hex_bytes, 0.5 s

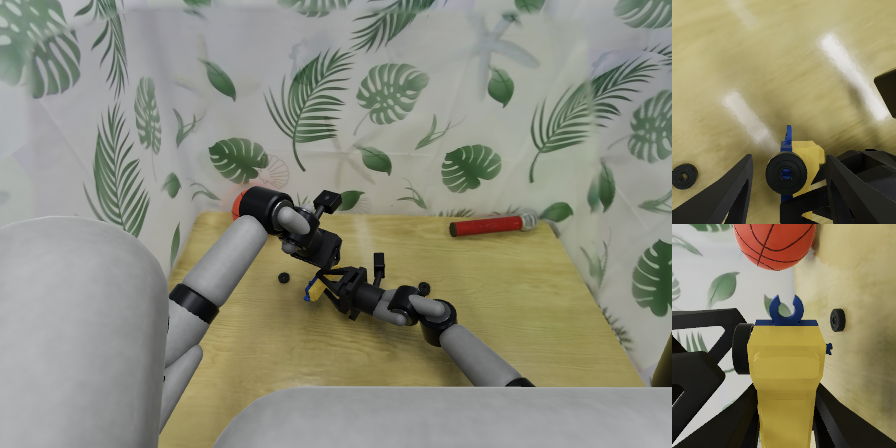R -22 586 408, -85 13 51, 11 99 -7, 31. L -14 549 442, 36 87 34, 84 -15 -51, 46. Base. Camera 666, 1 72 70, 100 -1 0

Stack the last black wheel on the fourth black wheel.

800800800800800800E5B7D37EB80E80A7EA7FA80F800800800
